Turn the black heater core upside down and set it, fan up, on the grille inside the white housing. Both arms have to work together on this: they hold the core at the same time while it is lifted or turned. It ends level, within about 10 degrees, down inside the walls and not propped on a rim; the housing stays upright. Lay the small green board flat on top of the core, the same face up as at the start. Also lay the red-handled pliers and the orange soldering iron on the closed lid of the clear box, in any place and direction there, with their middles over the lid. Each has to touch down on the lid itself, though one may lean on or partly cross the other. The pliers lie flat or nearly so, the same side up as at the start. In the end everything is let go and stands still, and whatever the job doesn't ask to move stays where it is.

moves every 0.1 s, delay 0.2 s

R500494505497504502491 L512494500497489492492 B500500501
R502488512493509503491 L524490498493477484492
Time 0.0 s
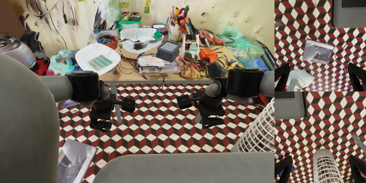C546 R560614322502600501500499600089e613526270 L468614318500600500499500400090e413527266

R503485515491512503487 L529490496491474481487
R501486513491512503492 L529495490489474481491e498510503
R499486513492511504487 L528494492489474481487e499504501
R500485513492511504491e493494512 L526489499491473482491
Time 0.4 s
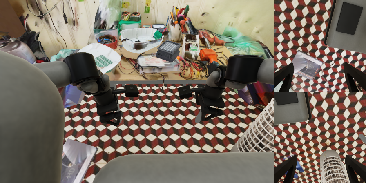C546 R560610326497600492511508599074e613526272 L479608319524597496527489404075e412531267

R501485513491512504487e492494512 L528486503493473481487
R500483515491511504491 L526491498490473481491
R498484514491511504487 L524491499490473481487
R498484513492511504491 L525490500491473481492e499490490
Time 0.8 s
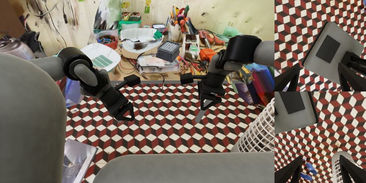C546 R561605332490598481526521594056e610525276 L492603318551586499554467423056e411532267

R498483514492511504487 L525491498490473482487e500489490
R498483514491512504491 L524487503492473483491
R498483514491512505487 L524485505493472482487
R497482514492511505491 L528488496490473480492
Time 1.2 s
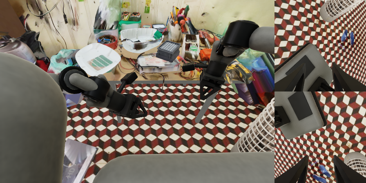C546 R561599338481594471540535585035e606525282 L504597320572567518566440456036e411530263

R497483514492511505487e485487513 L526492496489473481487e502506498
R497483514492511505492e482485514 L526490499490474481491e504509503
R497482515492510504488 L527485502492474482487
R496481514492510504492 L529483501492474481492
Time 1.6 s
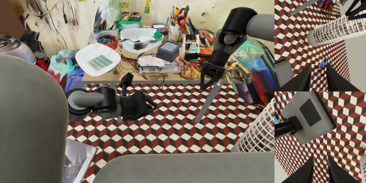C546 R562593344470588464551547572018e601523287 L515592318578548540556418490018e411534262

R496484513492510504486 L530490494489475480488
R499485513491511504491e474483514 L529487500492475480492
R499491508495507502500e479484509 L520488501497486487500
R495491506 L511497496498498496500
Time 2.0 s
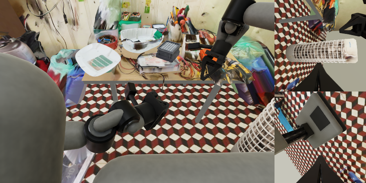C546 R561588348460582459557557559000e596520291 L524586320570535562534407514000e414541267

R494494503 L500503499
R496498501 L499504499
R497498500 L499504499
R497498500 L499503500
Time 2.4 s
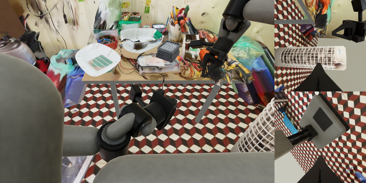C546 R562586350459581459559558556000e592516293 L529583319568530567525405517000e418547272

R498499500 L499503500
L499503500
hold
hold
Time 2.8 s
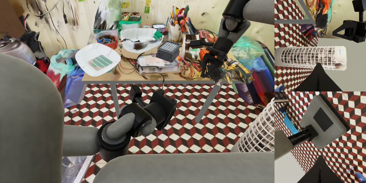C546 R561586350458581459559559556000e592516293 L529584319568531567526405518000e418547272

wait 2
B505499502
B509497504
B514495505
B517494505
B518493505
